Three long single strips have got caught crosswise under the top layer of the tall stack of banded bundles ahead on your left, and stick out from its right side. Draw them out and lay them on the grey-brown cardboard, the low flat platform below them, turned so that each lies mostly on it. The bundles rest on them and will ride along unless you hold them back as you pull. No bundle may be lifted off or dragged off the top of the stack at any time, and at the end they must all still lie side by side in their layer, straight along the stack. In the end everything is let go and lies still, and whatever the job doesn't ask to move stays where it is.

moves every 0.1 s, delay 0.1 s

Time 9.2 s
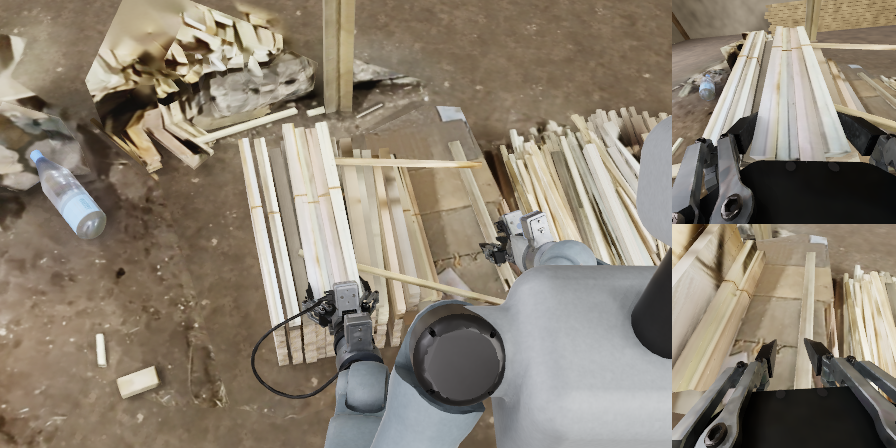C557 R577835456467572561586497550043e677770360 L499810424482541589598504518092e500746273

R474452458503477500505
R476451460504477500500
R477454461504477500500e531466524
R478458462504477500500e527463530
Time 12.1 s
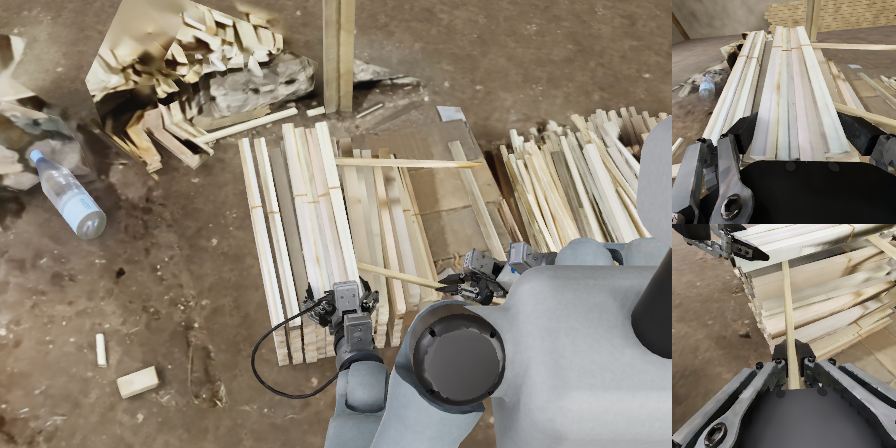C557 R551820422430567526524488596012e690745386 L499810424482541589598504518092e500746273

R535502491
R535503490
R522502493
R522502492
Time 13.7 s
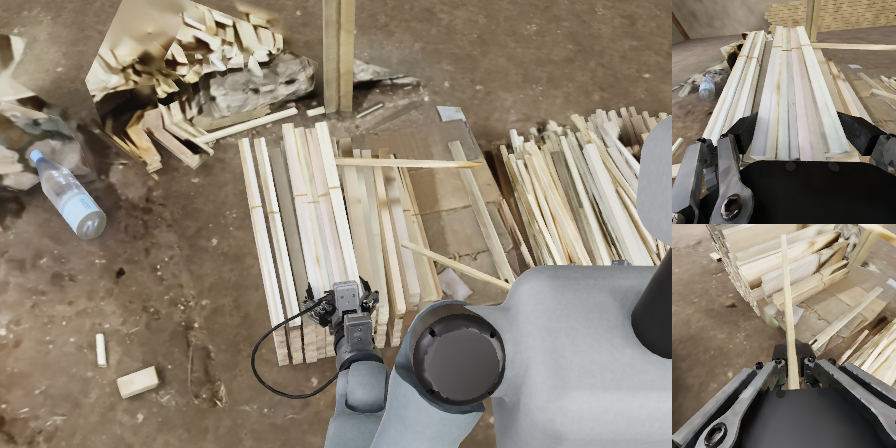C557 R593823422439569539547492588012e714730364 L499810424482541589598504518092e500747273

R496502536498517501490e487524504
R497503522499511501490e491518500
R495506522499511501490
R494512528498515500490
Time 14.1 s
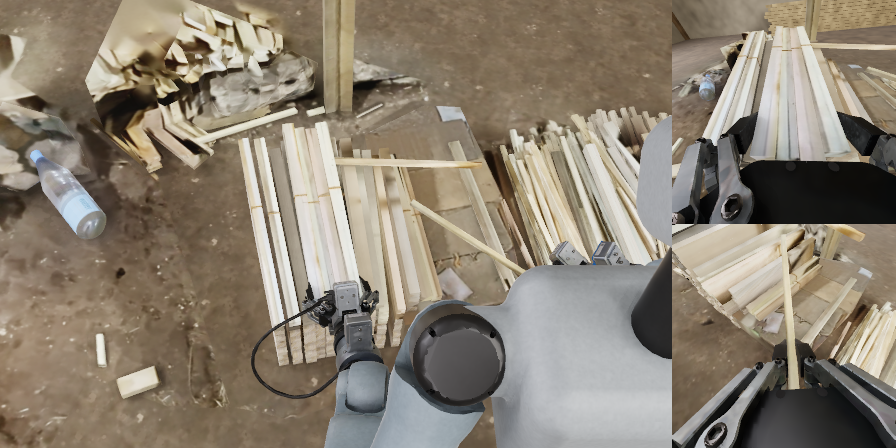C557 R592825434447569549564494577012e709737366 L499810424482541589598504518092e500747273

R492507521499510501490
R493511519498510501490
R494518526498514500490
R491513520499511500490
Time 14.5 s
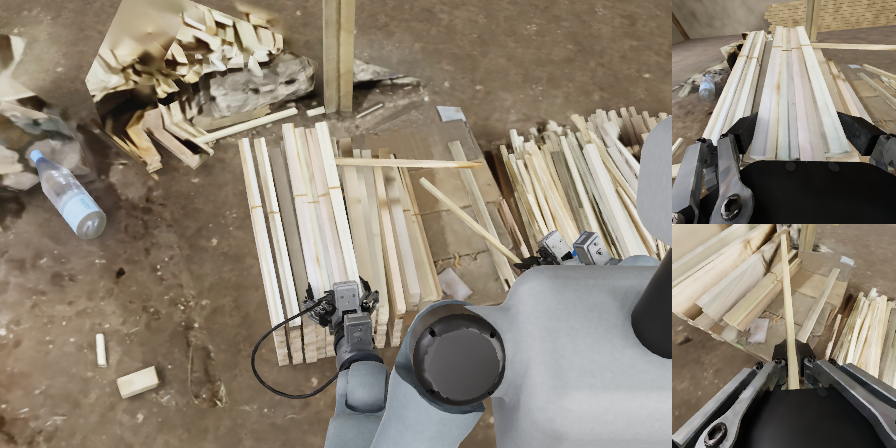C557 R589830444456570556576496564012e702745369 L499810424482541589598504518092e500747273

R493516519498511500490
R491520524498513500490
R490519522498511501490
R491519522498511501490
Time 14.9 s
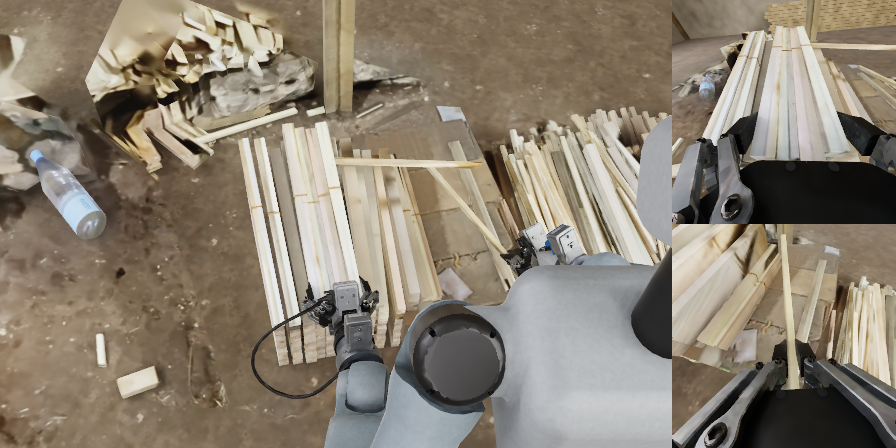C557 R584836452465572561586498552012e690755373 L499810424482541589598504518092e500747273

R492522526498513500490
R488521524498512500490
R490519522498512500490
R493517520499511500490
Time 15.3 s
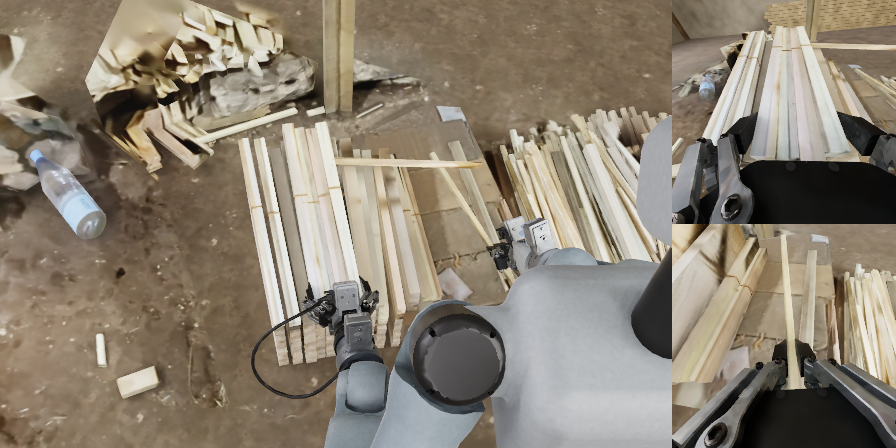C557 R580845463477573564594499534012e676763376 L499810424482541589598504518092e500747273

R494514517499509500490
R496513514498508500490
R497509510499506500490
R498507507500503500490
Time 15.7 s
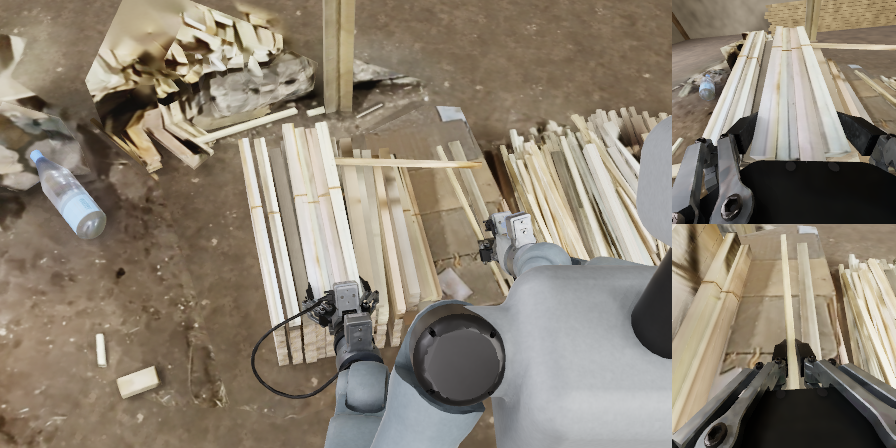C557 R578848468483574565597499526012e668766378 L499810424482541589598504518092e500747273

R499507506500502500490
R498506506499502500490
R497505506
R497504507500502501490
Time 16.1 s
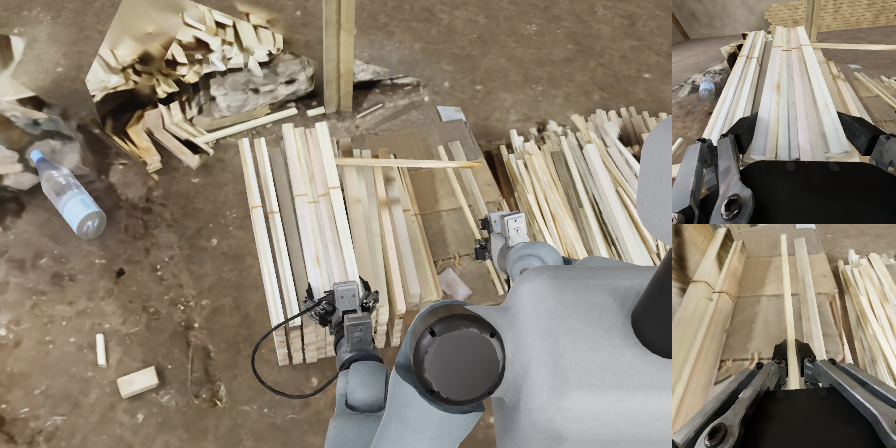C557 R577851469485575565597499524012e664767378 L499810424482541589598504518092e500747273

R498505507
R498504505500502500490
R500502503
hold
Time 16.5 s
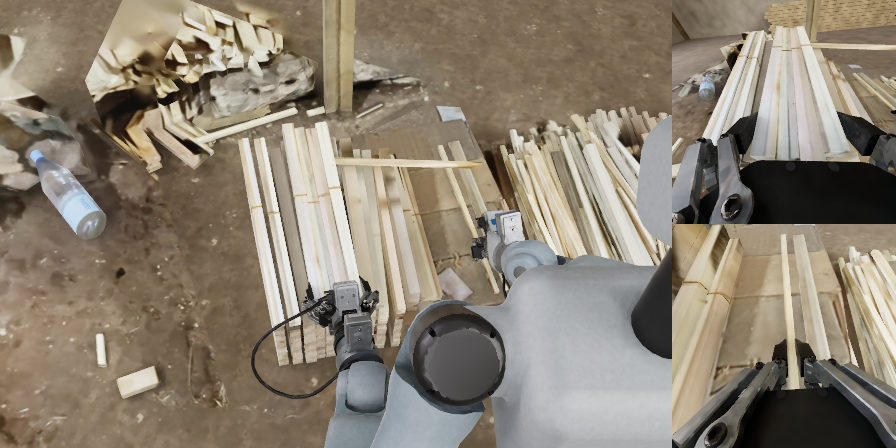C557 R576853471486575565598499522012e662768379 L499810424482541589598504518092e500747273

hold
hold
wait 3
R499499500500500500516
R499499500500500500516
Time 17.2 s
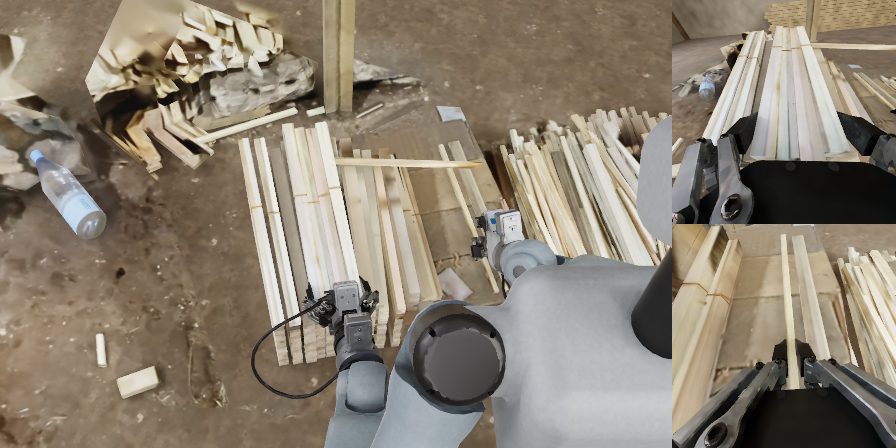C557 R577853471486574565598499521018e662768379 L499810424482541589598504518092e500747273

R499500500500500500513
hold
hold
hold
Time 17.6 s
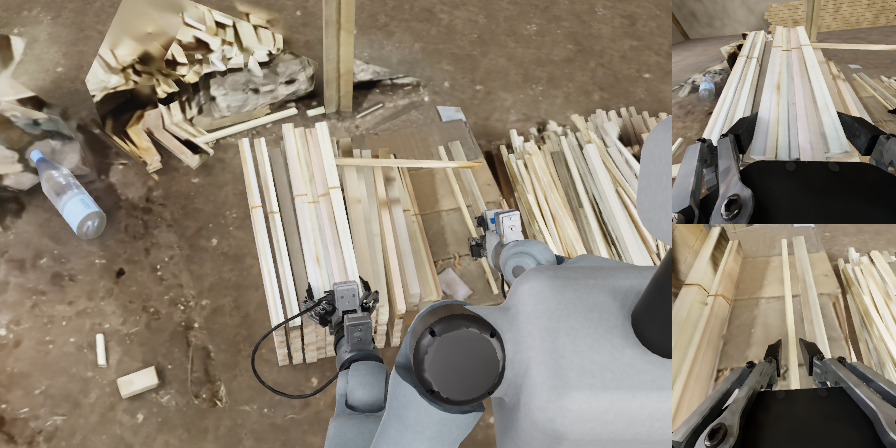C557 R576853471486574565598500521026e663767379 L499810424482541589598504518092e500747273

hold
R498485498500496500500
R496470496501492500500
R490460501502485500500
R483461503502479500500
R482458508503477500521
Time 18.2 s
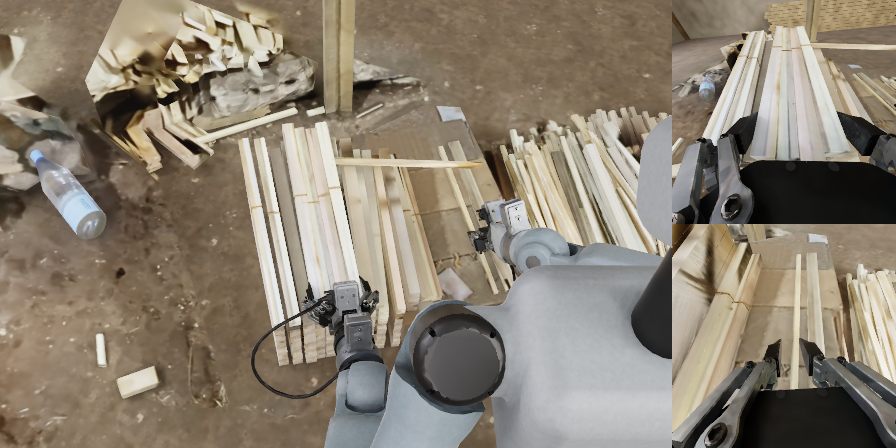C557 R571838471471574561590499545029e671760384 L499810424482541589598504518092e500747273

R483457508504477499521
R484455508504478499514
R484455507503478500500
R486455509503477499500e514453531
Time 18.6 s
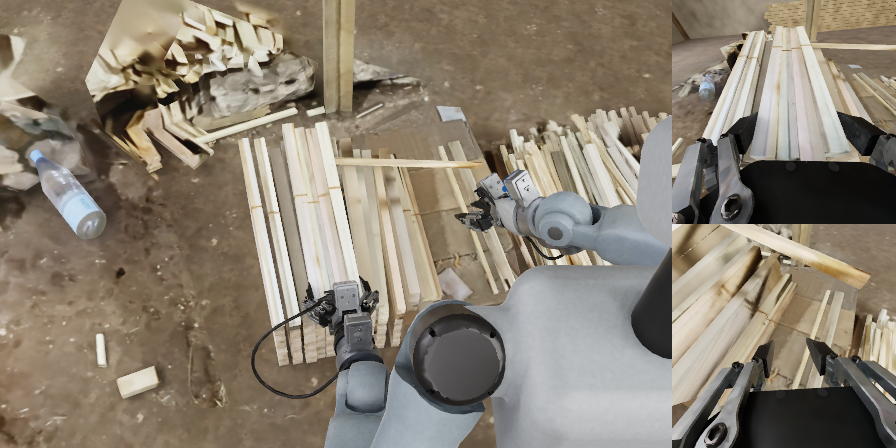C557 R564820473452572550570497572046e678745394 L499810424482541589598504518092e500747273

R488457511503477499500e509449533
R488462515504478498500
R490469518504479498500
R487477521503478499500
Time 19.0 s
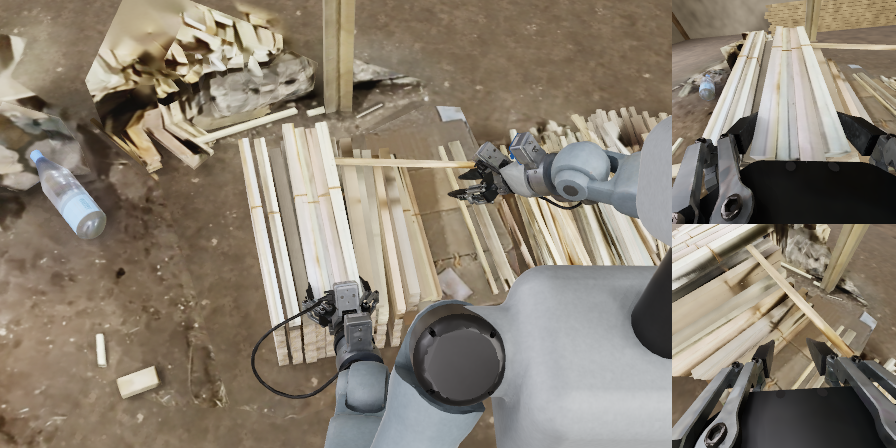C557 R558807477439570537546493589046e678731404 L499810424482541589598504518092e500747273

R487483525503478498500e476466527
R488494529503479498500e465473525
R488500530504480498500
R492508527503484497500
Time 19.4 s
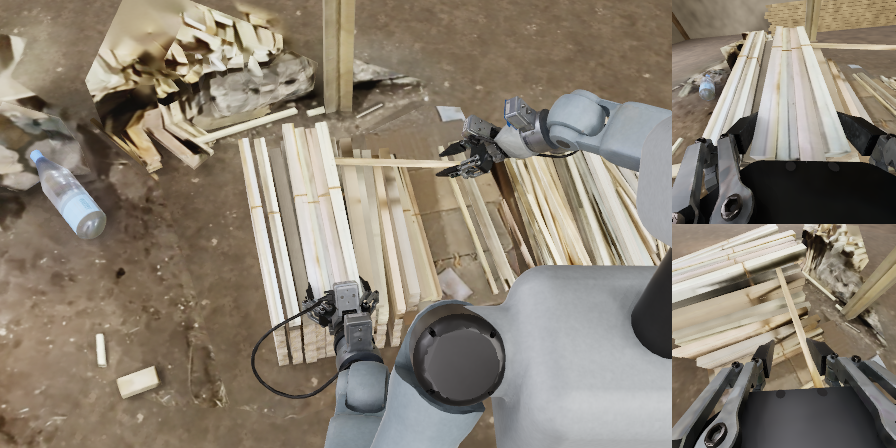C557 R549802485430569517513489599046e666721414 L499810424482541589598504518092e500747273

R494511523502487498500
R499508515501494499500
R505505509
R504504501
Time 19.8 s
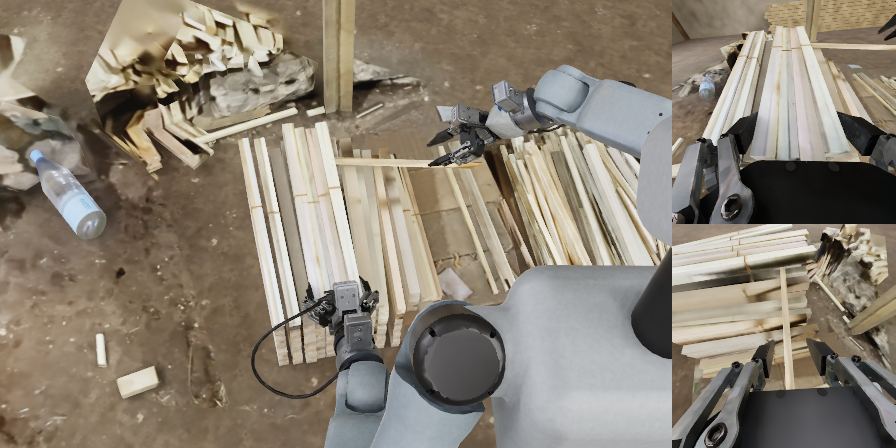C557 R547804491429570510502487599046e654720417 L499810424482541589598504518092e500747273

R502503498
R502503499
R502502499
R501502499
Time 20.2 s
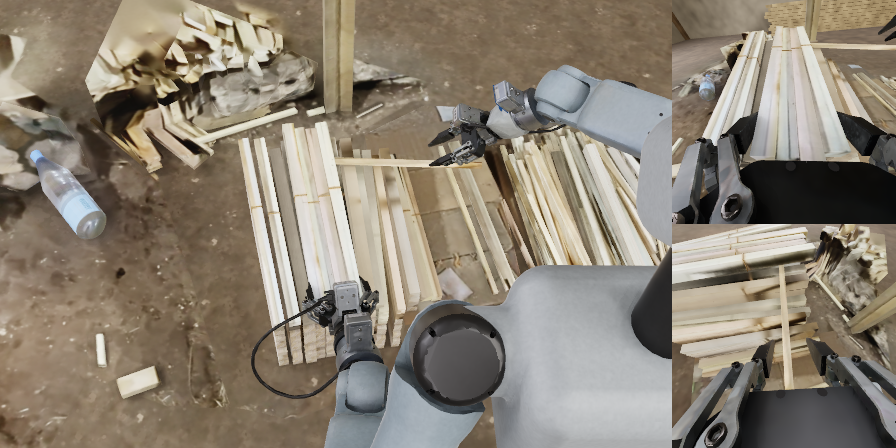C557 R548804491429570510502487599046e654720417 L499810424482541589598504518092e500747273

hold
hold
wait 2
R491509499500499499491
R481517499500499498491
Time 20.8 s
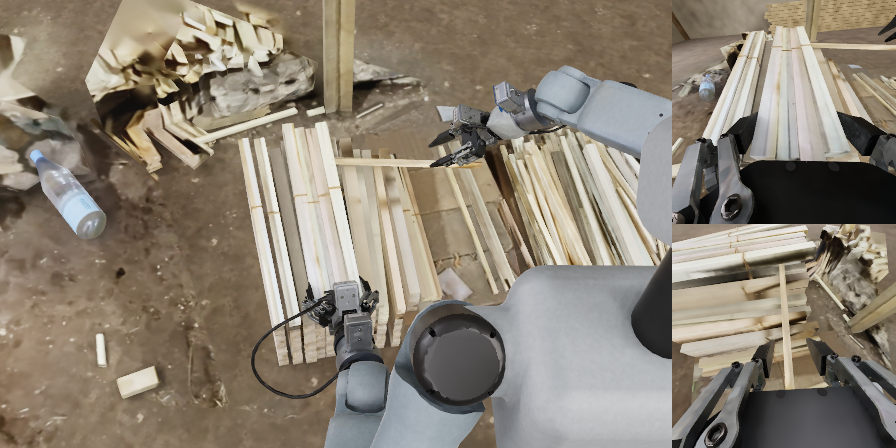C557 R547806491430571510502487599044e652721417 L499810424482541589598504518092e500747273

R480517498500499499483
R487512501500500500488
R498507504500501500465
R499502502500500500470
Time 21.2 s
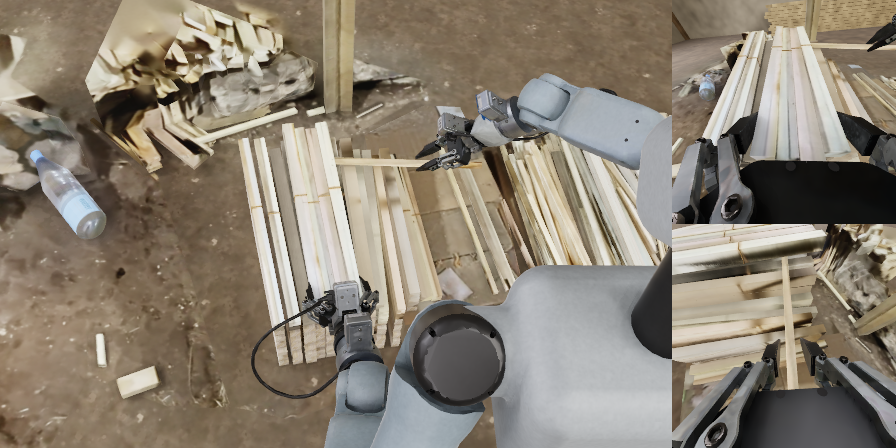C557 R541811490430571509501488599017e646723418 L499810424482541589598504518092e500747273

R499500501500500500483
R499500501500500500489
R499499500500500500489
R499499500500500500489
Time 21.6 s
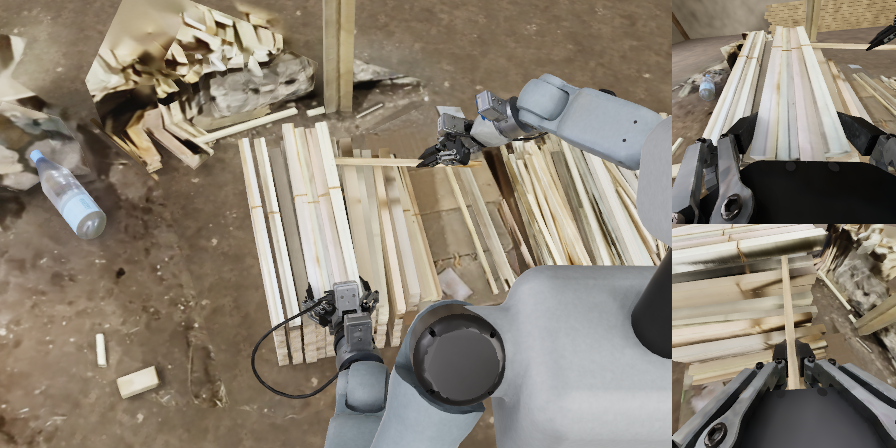C557 R541811490430571509500488599011e647723418 L499810424482541589598504518092e500747273

R510498500500500499490
R520497501500500498490
R533499502
R538500502e531502495
R533501501e526504494
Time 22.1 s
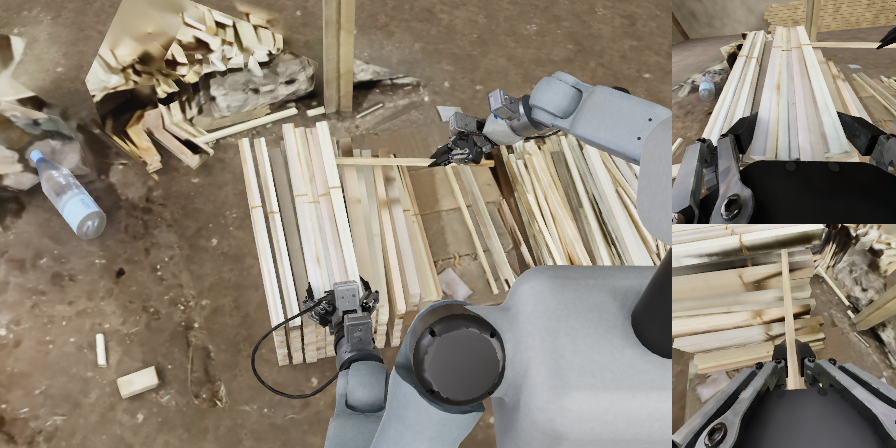C557 R552811490432573509499487599012e653722417 L499810424482541589598504518092e500747273

R529500500
R531500499
R530500500
R532500501
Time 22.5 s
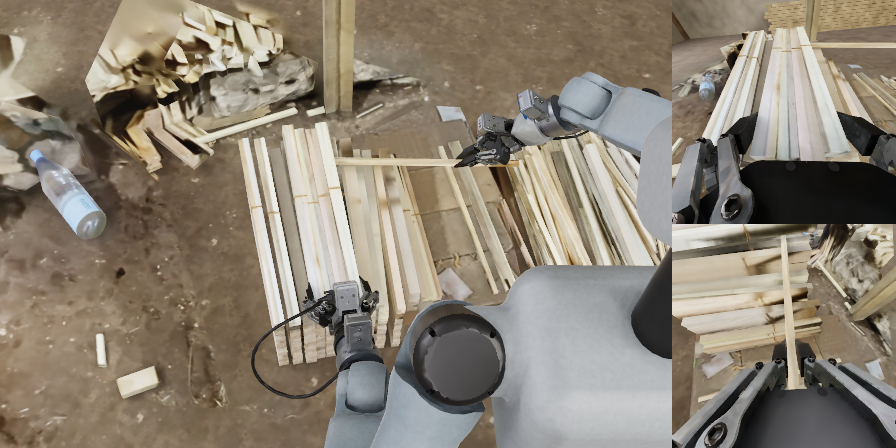C557 R565811491432572509501488599012e663723414 L499810424482541589598504518092e500747273

R533499499
R531500501
R526500499500509500490
R524499496499516501490
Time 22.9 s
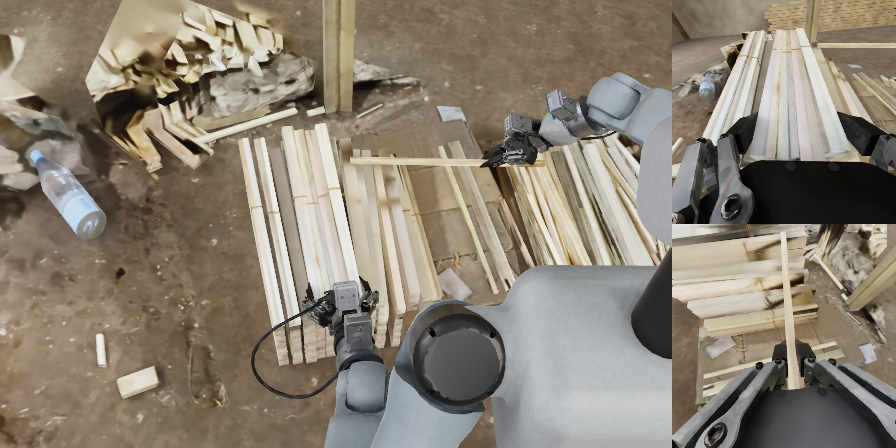C557 R577812492433573514506487599012e673722410 L499810424482541589598504518092e500747273

R519500488498518502490 L501503500
R510501485498518502490e533514475 L501506500
R501502482497517503490e525518476 L500509500
R498503483498518503490 L501510500
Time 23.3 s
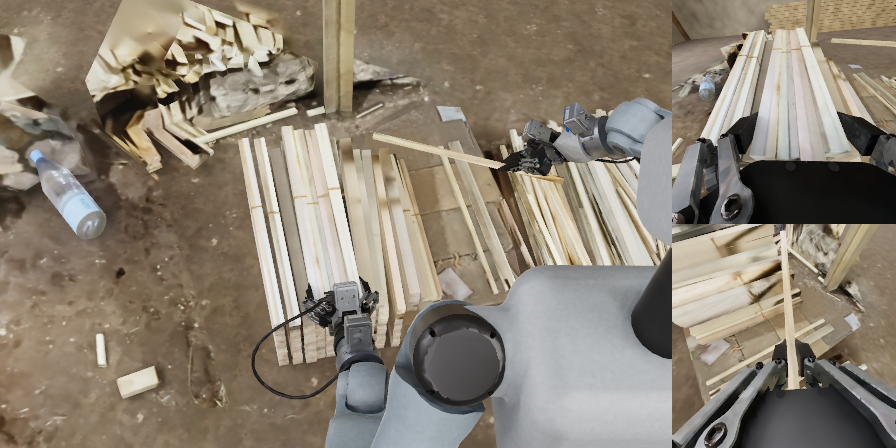C557 R585813489438573531535490593012e686726402 L498811424481540590598504518092e500747273

R496506483498518502490 L501508499500500500514
R494509482498517502490 L501504499500500500510
R492513483498518502490 L501503499499500500508
R491517484497519502490 L501503499
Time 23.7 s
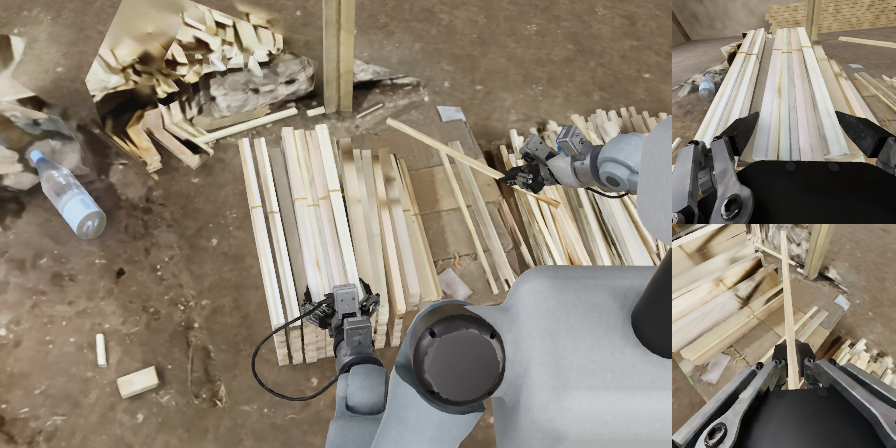C557 R585818484449572546560492580012e689734395 L498813424481540590598504519101e501748273

R487522483497518503490 L502502499
R483525483498518503490e484528492 L501503499
R483529483498517502490e479527494 L502492495
R482531483498516501490 L503482491
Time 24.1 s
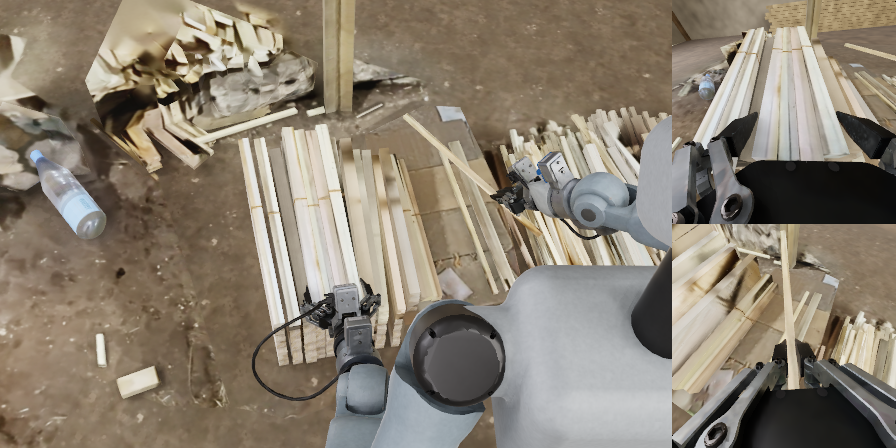C557 R581827479461572557580495560012e684746390 L499812423481541589598504518101e500747273

R487523487498511501490 L501482493
R487523489498511502490 L500483493
R488526493499515501490 L500481490
R484526487498512501490 L500482491
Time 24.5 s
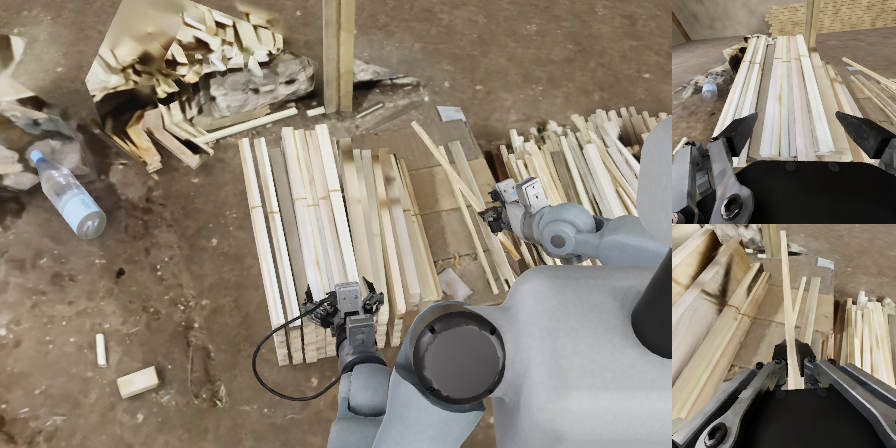C557 R575838475472573563590497544012e674756387 L499804420481541589598504519101e500742269

R486524488498511501490 L500483492
R491522494498512501490 L499484492
R489520492498510501490 L499486492
R492516495499508501490 L499489494
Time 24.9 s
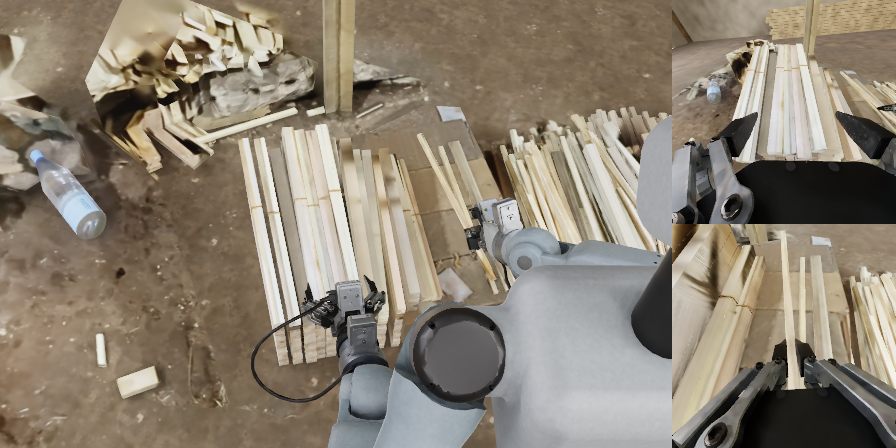C557 R570847471482574565596499528012e663764384 L499797417481541589598504519101e500736265

R495512496499505501490 L500490494
R497509498499503500490 L500490495
R499507499500503500490 L499492495
R498506499 L499493496
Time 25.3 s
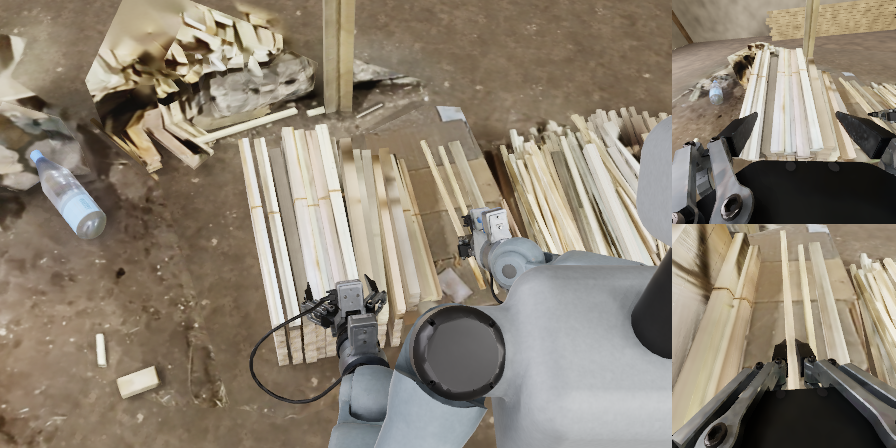C557 R568850470484574565597499524012e658766383 L500794416481540590598504518101e500733264

R498506499 L499494496
R498505499500502500490 L500494496
R496505498 L500494495
R497504498e496499504 L500496496
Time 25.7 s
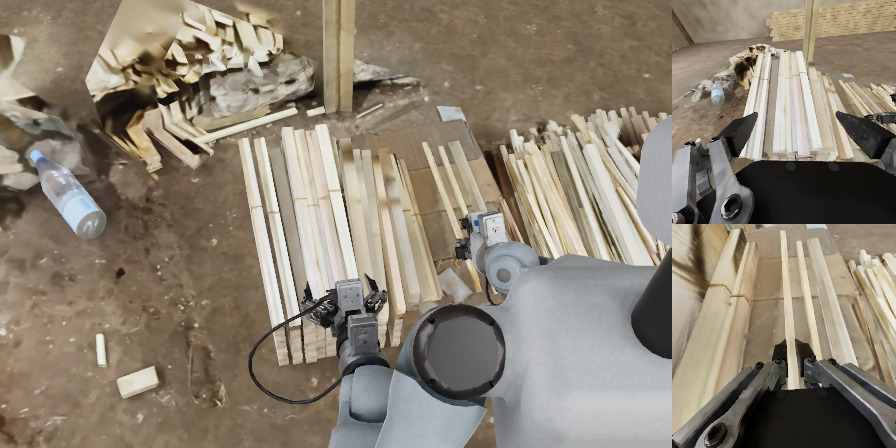C557 R567852469486574565598499522012e656767382 L500791414481540590598504518101e500730262

R500502500e499497505 L499498498
R501500502
R501500502
hold
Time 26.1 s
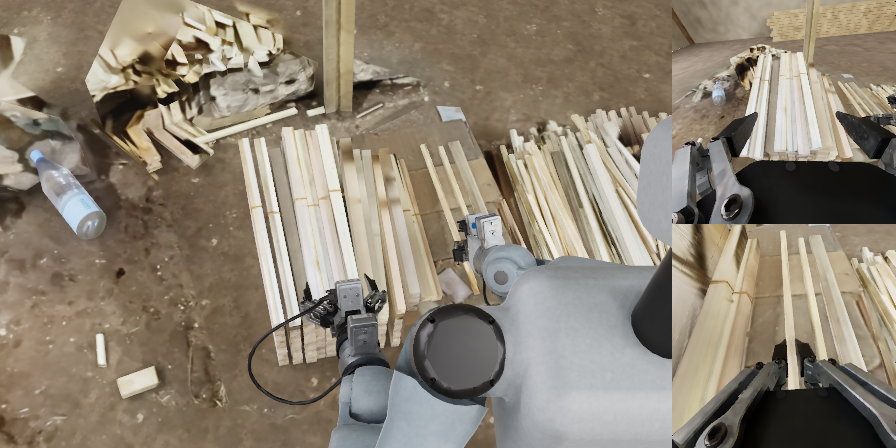C557 R567853469486574565598499522012e656767383 L499791414481541589598504519101e500729262

hold
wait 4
R500500500500500500516
R500500500500500500516
R500500500500500500513
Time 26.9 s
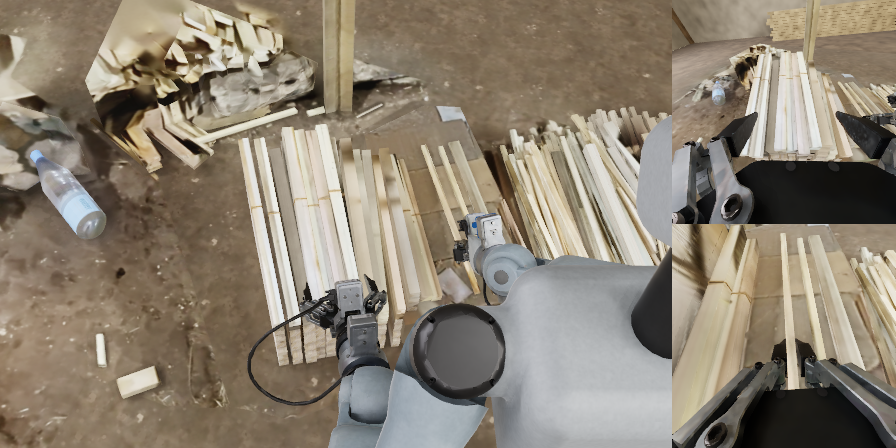C557 R567853469486574565598499522022e656767383 L499791414481541589598504519101e500729262

hold
hold
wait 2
R503480492
R505459485
